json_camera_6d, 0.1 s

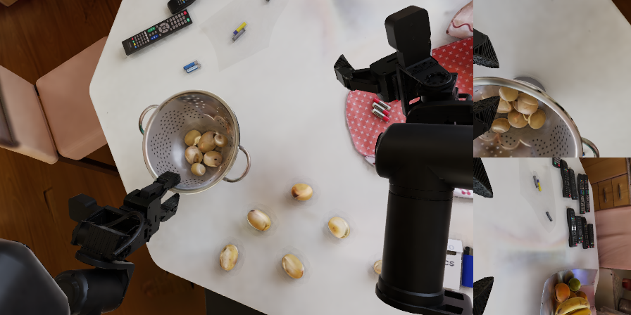R 242 -220 723, -16 -60 78, 91 -40 -12, 95. L -133 69 863, 37 -29 88, 12 -93 -36, 38. Camera 915, -26 -20 -94
{"right": {"position": [0.242, -0.220, 0.723], "rotation": [-0.385, -0.692, -0.611, 0.909, -0.398, -0.121], "gripper": 0.095}, "left": {"position": [-0.133, 0.069, 0.863], "rotation": [-0.920, -0.242, 0.309, 0.123, -0.926, -0.358], "gripper": 0.038}}

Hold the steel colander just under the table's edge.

{"right": {"position": [0.242, -0.220, 0.723], "rotation": [-0.385, -0.692, -0.611, 0.909, -0.398, -0.121], "gripper": 0.095}, "left": {"position": [-0.129, 0.066, 0.873], "rotation": [-0.919, -0.238, 0.313, 0.120, -0.927, -0.355], "gripper": 0.039}}
